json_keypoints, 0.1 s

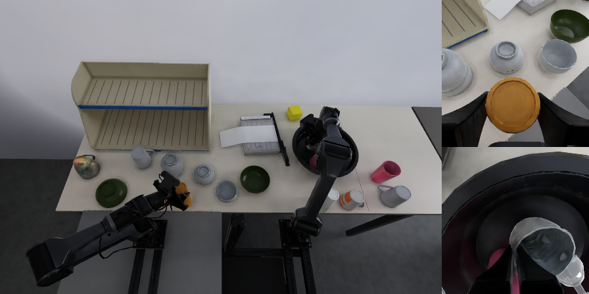R 410 -446 85, -2 0 -100, 60 -80 -1, 4. L 142 173 146, 53 -44 -73, -64 -77 0, 58. Camera -181 33 1017, 52 -2 -86, -1 -100 2
{"right": {"points": [411.8, -445.4, 204.7, 402.5, -436.4, 84.9, 416.7, -455.2, 84.7]}, "left": {"points": [78.5, 225.8, 233.2, 116.7, 143.3, 145.9, 166.4, 202.8, 145.7]}}

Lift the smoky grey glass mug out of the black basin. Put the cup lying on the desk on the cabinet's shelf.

{"right": {"points": [412.4, -445.5, 227.4, 410.5, -439.6, 107.2, 422.6, -455.6, 107.9]}, "left": {"points": [79.1, 224.6, 244.5, 132.4, 155.7, 160.0, 156.2, 183.1, 160.5]}}
